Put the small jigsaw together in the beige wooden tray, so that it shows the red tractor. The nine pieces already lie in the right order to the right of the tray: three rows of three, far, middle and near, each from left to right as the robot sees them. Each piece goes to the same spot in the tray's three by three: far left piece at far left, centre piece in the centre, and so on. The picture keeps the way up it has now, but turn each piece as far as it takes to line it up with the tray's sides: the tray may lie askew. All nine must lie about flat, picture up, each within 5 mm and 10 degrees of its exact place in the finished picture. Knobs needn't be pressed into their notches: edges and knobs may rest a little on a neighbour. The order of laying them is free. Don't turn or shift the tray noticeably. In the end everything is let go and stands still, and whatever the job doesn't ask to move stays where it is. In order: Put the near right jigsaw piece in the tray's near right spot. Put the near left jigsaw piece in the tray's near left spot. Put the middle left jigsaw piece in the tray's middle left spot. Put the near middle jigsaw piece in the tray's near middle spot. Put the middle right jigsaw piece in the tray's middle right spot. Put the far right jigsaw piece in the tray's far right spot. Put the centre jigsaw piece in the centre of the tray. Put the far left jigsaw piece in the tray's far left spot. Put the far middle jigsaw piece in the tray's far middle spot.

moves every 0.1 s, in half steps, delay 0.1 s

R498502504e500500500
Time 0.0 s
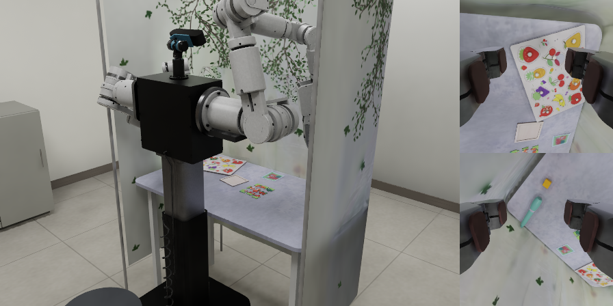C520 R593634650521595524403522498101e498509592 L441686796517597519564474572102e444645733

R497502521505504503500e504498499
R491506542512510505500e508496501
R482510560515514508500e508496501
R472512576519518513500e514494504
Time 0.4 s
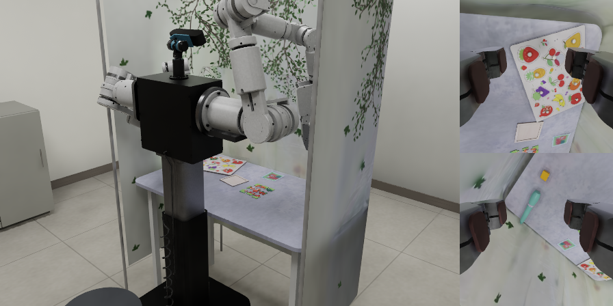C520 R591635656519594528402519504101e499508593 L441686796517597519564474572102e444645733

R467514594524522516500e518494506
R460514602527528519500e521494506
R453512608528532526500e525492508
R445510617529536531500e530492511
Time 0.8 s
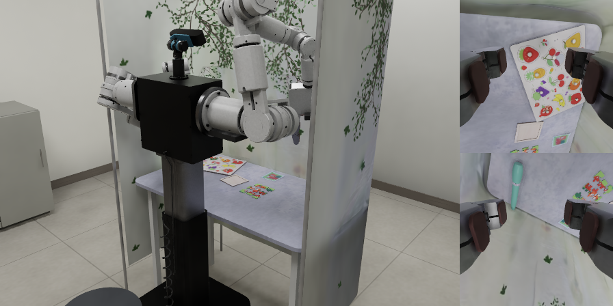C520 R584638674515590540403506522101e501507594 L441686796517597519564474572102e444645733

R443506619530542535500e531492508
R437502621532546541500e533492508
R438500613530548545500e535492510
R439498607527552550500e536492511
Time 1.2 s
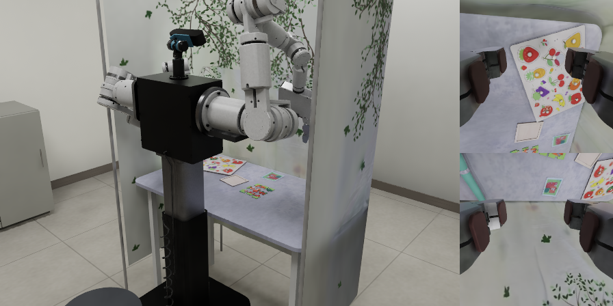C520 R570639703506580559421468552101e509506597 L441686796517597519564474572102e444645733

R441496600525558555500e539494512
R444496589524560559500e540494510
R453498574520562561500e543496513
R457504560516564565500e543496513
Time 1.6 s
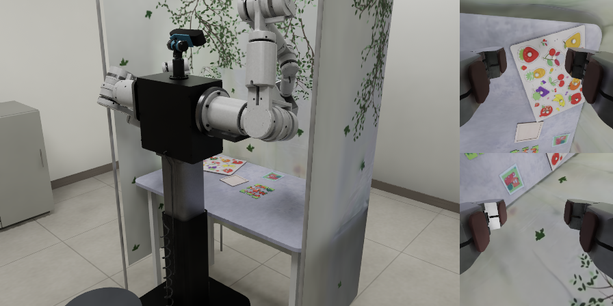C520 R557639724503570571472432568101e517504600 L441686796517597519564474572102e444645733

R456508547513566568500e546498514
R463516531508566569500e544498512
R460524518506566569500e546500514
R464530504502566567500e543502513
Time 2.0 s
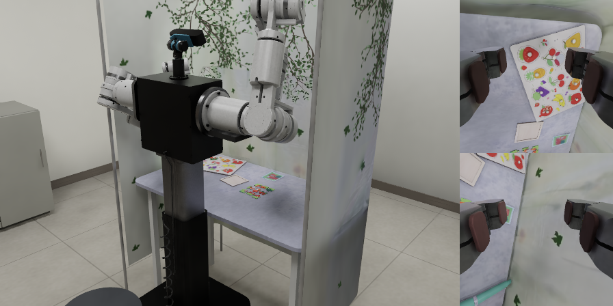C520 R548641733506566575543431557101e526504603 L441686796517597519564474572102e444645733

R460536490497564568500e542502512
R456540479495564565500e542504512
R451542470492560559500e542504512
R449544459489560559500e540506510
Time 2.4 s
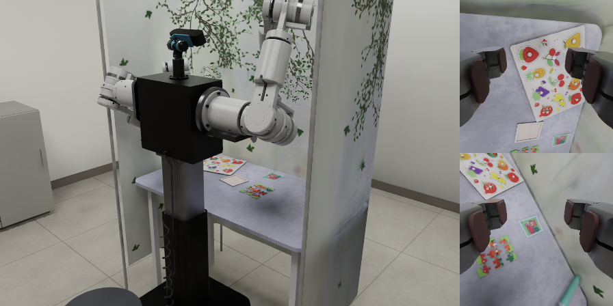C520 R538650731508572569592468523101e535505605 L441686796517597519564474572102e444645733

R447542453486556554500e539506509
R446538452485550547500e536506509
R445534450485548544500e531506508
R447528450484542537500e526506506
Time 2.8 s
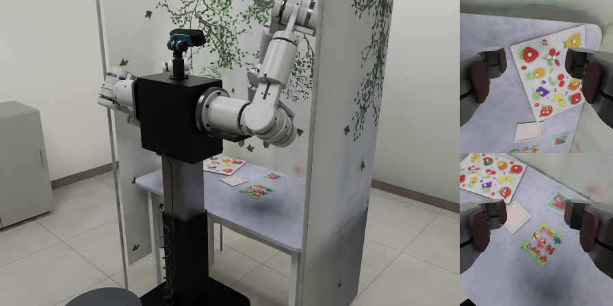C520 R528658722505580560599503487101e542506607 L441686796517597519564474572102e444645733

R449522452484536534500e525506505
R454516458486528527500e521504503
R466512466488524520500e515504503
R475508477492518515500e511504504
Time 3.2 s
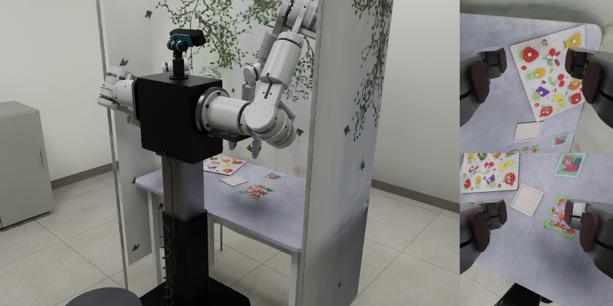C520 R515664710498587549587525458101e547507609 L441686796517597519564474572102e444645733

R488504486495510507500e508502501
R499500496e504500499
hold
R506498500
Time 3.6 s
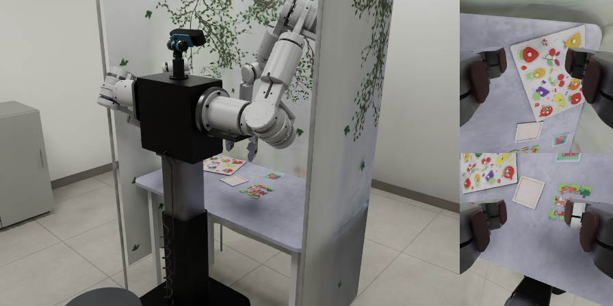C520 R512664708497589546583528451101e549507609 L441686796517597519564474572102e444645733

R506498500
R504500499
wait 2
R503500500500502503500e503500500
R503504497498508504500e504502502
R506510492495516507500e502504506
R505516490493524514500e504504507
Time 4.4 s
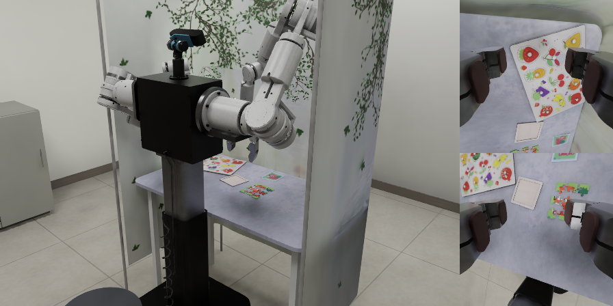C520 R513665707497589545580529447101e549508609 L441686796517597519564474572102e444645733

R511520485491534518500e503506510
R513524484487540519500e505506512
R511526482485546523500e504508515
R510528481485552526500e506508513
